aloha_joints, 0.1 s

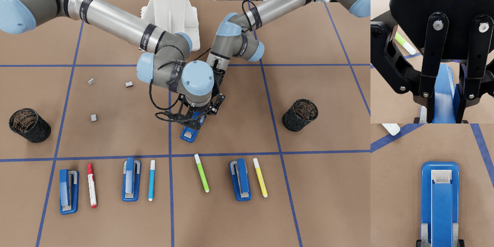R joints 31 -25 56 -79 125 93, 452 95 56, -23 12 -97, -45 -89 -1, 25. L joints -15 -115 -86 -142 -64 -52, 442 101 20, 64 -32 -70, -45 -89 0, 56. Camera 852 -10 807, -42 6 -91, 5 100 5
[-0.265, -2.009, -1.496, -2.477, -1.113, -0.899, 0.64, 0.537, -0.437, 0.977, -1.382, 2.184, 1.630, 0.29]

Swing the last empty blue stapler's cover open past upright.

[-0.265, -2.009, -1.496, -2.477, -1.113, -0.899, 0.18, 0.545, -0.440, 0.987, -1.387, 2.200, 1.625, 0.00]
